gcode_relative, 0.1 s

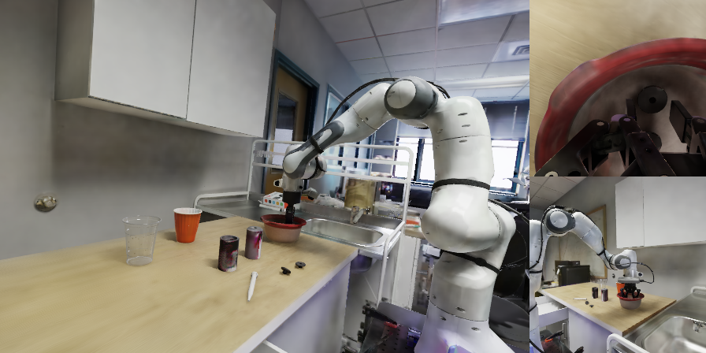R 545 -189 192, 0 0 -100, -42 91 0, 39. Camera 85 741 464, 54 -84 -6, -83 -54 9

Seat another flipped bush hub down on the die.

G91 G1 X-10.9 Y14.8 Z13.9 A-0.1 B-0.1 C6.1 S46.0
